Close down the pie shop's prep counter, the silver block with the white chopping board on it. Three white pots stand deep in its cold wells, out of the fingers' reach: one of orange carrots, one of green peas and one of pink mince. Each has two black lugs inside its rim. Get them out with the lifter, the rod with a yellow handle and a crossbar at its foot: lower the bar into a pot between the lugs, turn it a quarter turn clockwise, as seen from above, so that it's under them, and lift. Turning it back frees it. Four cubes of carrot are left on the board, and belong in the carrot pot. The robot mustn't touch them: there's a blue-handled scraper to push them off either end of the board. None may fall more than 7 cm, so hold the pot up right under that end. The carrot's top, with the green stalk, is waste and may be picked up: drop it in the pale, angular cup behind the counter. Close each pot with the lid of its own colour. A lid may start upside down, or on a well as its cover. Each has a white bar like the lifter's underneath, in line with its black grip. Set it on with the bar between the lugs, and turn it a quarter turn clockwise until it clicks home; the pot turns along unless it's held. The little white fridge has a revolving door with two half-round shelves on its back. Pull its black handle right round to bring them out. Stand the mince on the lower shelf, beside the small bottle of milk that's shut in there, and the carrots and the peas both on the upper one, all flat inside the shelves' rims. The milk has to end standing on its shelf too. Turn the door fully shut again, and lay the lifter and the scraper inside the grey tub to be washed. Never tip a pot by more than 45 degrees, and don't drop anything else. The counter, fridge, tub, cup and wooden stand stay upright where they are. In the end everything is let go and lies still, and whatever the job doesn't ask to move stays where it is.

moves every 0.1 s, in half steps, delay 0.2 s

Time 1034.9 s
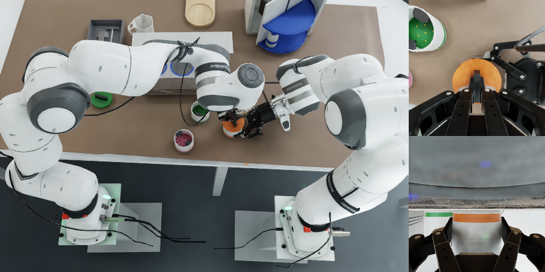C568 R527772363412540475528500404070e592643319 L529757365497599511596500526011e420651335

R502506500 L504490506504490502490
R502506500 L504496504502492502490
R502506500 L504498502500494502490
R502506500 L504498502500494502490
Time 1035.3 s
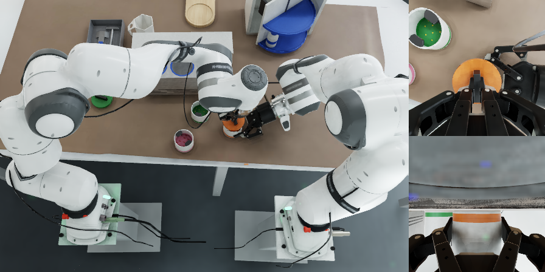C568 R527772363412540475528500404070e592643319 L529754366496599514595499532011e421650333

R502506500 L506498500
R502506500 L506498498
R502506500 L506500498
R502506500
